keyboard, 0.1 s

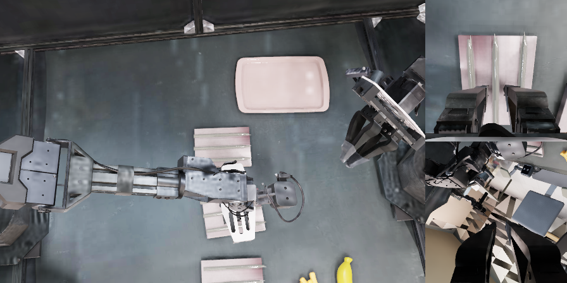R 210 651 192, -67 43 -60, 72 57 -39, 9. L 31 912 150, 0 100 0, 15 0 -99, 19. Camera 937, -1 95 32, 100 1 0

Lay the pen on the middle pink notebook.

R> x1 L> r2 z2
